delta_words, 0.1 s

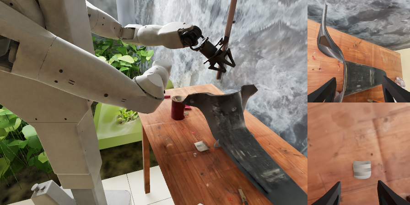R 12 586 946, -21 98 0, -2 0 100, 45. L 324 310 774, 76 57 -30, 23 -67 -70, 59. Camera 626, 0 54 84, 100 0 0

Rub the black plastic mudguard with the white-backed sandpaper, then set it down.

R left 11 down 10 away 3 ccw 1 tipleft 1 close 1 L right 0 open 1
